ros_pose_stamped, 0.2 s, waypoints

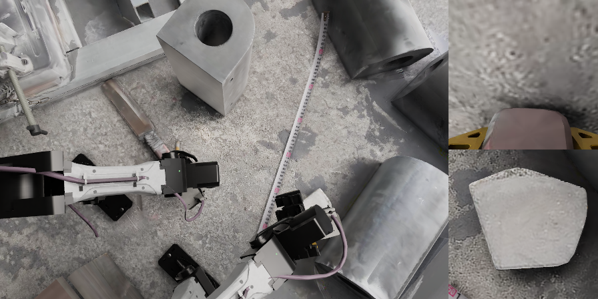R 297 -263 102, 43 -23 -87, -51 -86 -2, 94. L 171 54 19, 2 18 -98, -99 17 1, 39. Camera 230 -69 915, 8 7 -99, 68 -74 0
right_pose: {position: {x: 0.2974, y: -0.2630, z: 0.1016}, orientation: {x: 0.933, y: -0.258, z: 0.246, w: 0.055}}
right_gripper: {position: 0.0935}
left_pose: {position: {x: 0.1708, y: 0.0539, z: 0.0195}, orientation: {x: -0.641, y: 0.763, z: 0.062, w: 0.065}}
left_gripper: {position: 0.0388}

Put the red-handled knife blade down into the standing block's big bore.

right_gripper: {position: 0.0940}
left_pose: {position: {x: 0.1666, y: 0.0557, z: 0.0223}, orientation: {x: -0.638, y: 0.766, z: 0.057, w: 0.053}}
left_gripper: {position: 0.0000}
